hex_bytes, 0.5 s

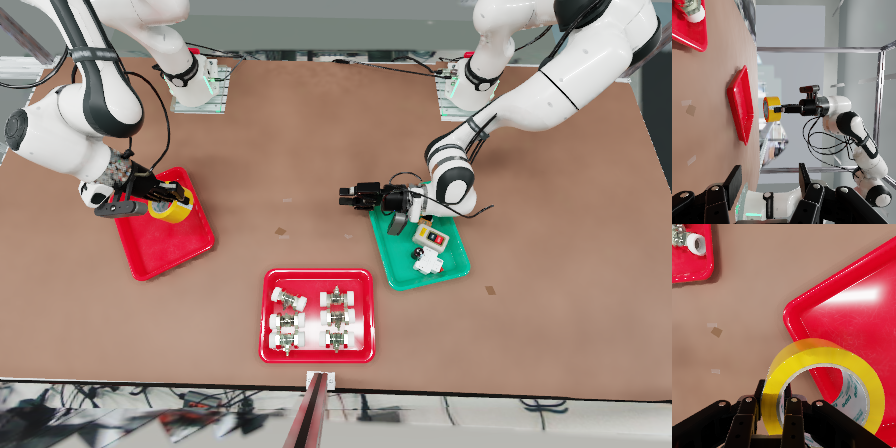R -426 749 319, 32 95 2, -95 32 3, 23. L 17 743 330, -100 0 3, 0 -100 0, 62. Camera 936, 0 95 32, 100 0 0

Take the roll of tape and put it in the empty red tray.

82BB1E9694D67F680EFFF8138098037FF8038094E6
